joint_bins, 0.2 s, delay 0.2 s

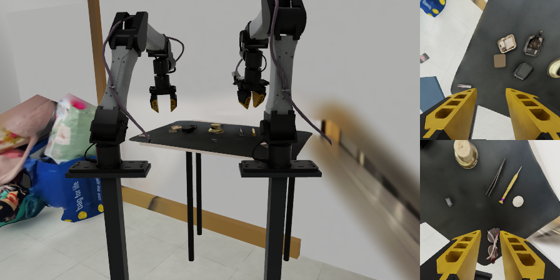R joints 7 90 71 -59 1 -17, 320 -191 132, 21 1 -98, 40 -91 8, 30. L joints -12 122 106 -68 1 -18, 426 136 100, 10 -2 -99, 10 -99 3, 46. Camera -806 -43 312, 96 0 -27, 0 -100 0

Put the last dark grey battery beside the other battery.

142 135 129 132 128 137 78 134 109 108 132 128 139 127
